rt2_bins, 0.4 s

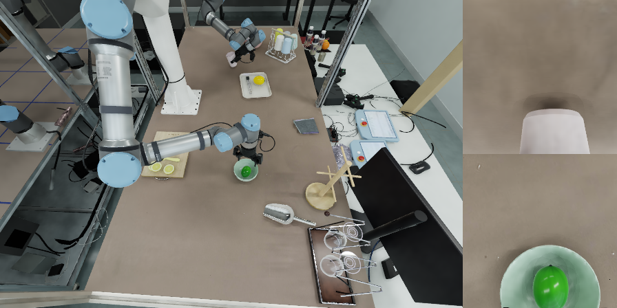R 480 -592 119, 0 0 -100, 93 -36 0, 88. L 343 458 63, -75 2 -66, -2 -100 -1, 69. Camera 448 -1142 1009, -5 56 -83, 100 5 -3

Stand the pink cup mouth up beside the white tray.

0 128 128 128 128 128 128 0 128 128 123 128 157 127 173
